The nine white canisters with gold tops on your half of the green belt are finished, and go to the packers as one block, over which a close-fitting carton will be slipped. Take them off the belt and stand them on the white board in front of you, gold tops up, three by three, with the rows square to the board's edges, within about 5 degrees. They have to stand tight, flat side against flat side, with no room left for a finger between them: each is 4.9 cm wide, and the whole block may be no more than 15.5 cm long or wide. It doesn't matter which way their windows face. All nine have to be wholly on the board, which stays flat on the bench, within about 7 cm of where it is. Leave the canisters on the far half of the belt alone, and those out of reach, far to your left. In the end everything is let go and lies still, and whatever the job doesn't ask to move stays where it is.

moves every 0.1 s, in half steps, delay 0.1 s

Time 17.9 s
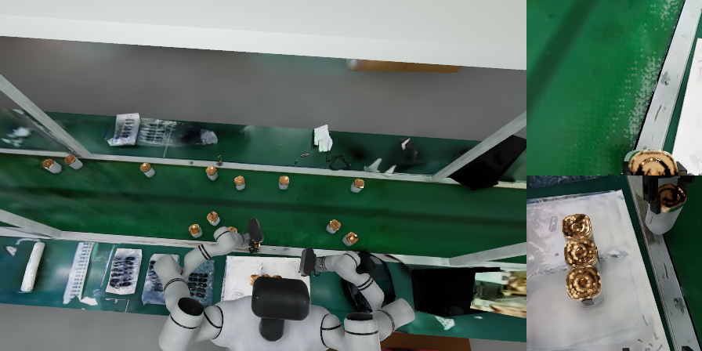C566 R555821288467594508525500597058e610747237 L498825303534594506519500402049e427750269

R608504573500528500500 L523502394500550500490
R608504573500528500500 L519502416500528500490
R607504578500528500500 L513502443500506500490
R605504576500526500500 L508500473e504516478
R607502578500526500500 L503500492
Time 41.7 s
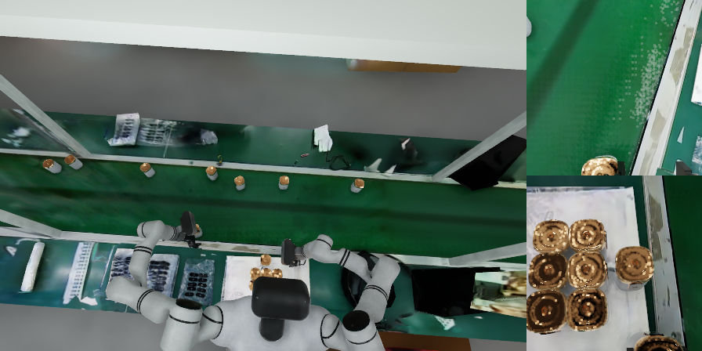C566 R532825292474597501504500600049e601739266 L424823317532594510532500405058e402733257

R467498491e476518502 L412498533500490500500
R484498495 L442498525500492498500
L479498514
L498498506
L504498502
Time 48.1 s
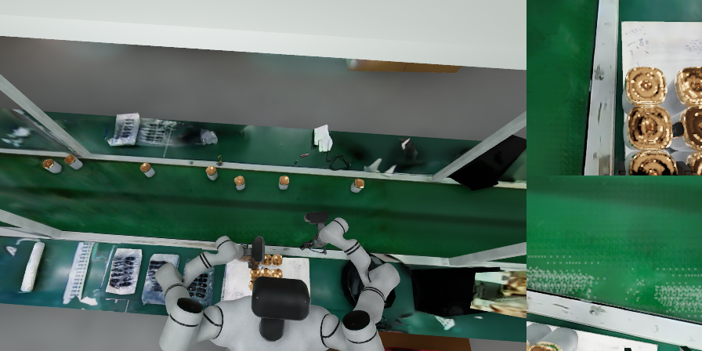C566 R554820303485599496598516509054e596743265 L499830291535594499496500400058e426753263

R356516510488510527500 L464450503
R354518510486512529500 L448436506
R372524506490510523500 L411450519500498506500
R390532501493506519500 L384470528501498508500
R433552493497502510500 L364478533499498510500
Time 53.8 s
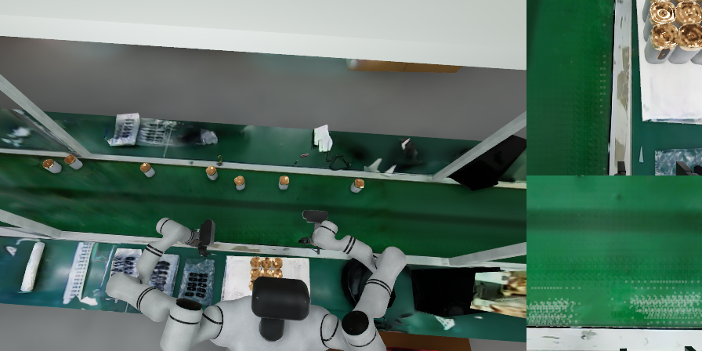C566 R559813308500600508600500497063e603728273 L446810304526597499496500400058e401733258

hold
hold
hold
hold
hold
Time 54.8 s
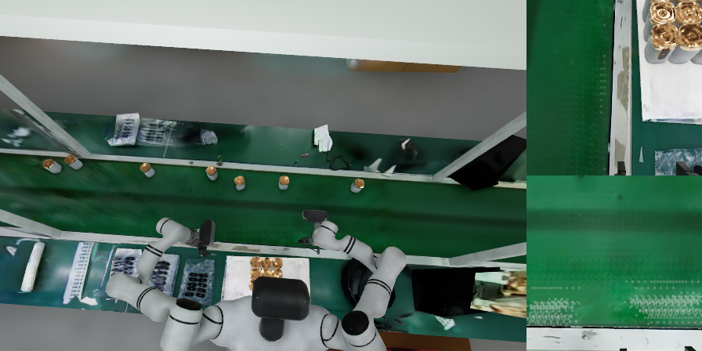C566 R558813308500600508600500497063e603728273 L446810304526597499496500400058e401733258

done
